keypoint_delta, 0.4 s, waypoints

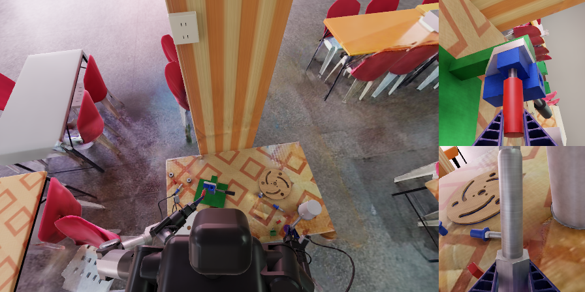R 391 1230 135, 13 38 92, 92 31 -25, 27. L -124 1163 294, 64 18 75, 37 -92 -9, 20. Camera 1314, -2 88 48, 100 2 0

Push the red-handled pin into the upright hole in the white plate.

R499501500526507493477491507 L501498503493519501508482497
